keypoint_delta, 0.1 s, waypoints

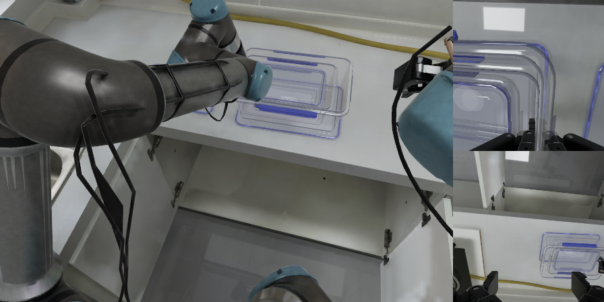R 270 395 348, 9 87 49, -98 0 19, 88. L -8 741 730, 21 95 22, -96 16 23, 6. Camera 813, -6 83 56, 100 7 0

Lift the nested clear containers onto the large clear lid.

R500500500504500499496500501 L500500500461507509539494490
